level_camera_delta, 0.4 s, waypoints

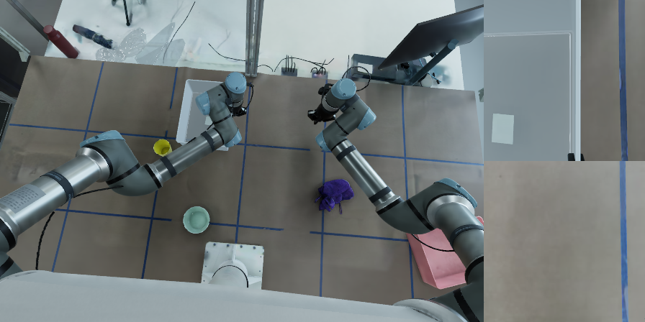R 345 1198 492, -9 100 0, 99 9 -10, 0. L -49 1196 518, -10 100 0, 99 10 -10, 5. Camera 1313, 0 97 24, 100 0 0

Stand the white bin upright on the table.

R528498477500490500536 L500511500500500500495
